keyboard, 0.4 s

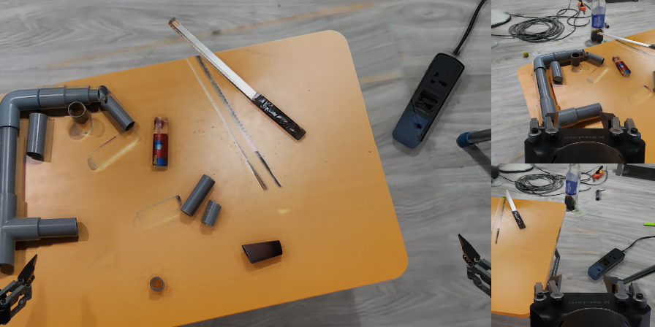R 331 972 187, -23 65 73, 95 -2 32, 64. L -324 976 157, 18 66 73, 97 1 -24, 63. Camera 1084, 0 96 28, 100 0 0

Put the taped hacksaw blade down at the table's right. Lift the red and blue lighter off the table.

R> a42 f6 w34 k7 q2 l2 x15 L> d31 f7 w26 k9 e1 j2 x15
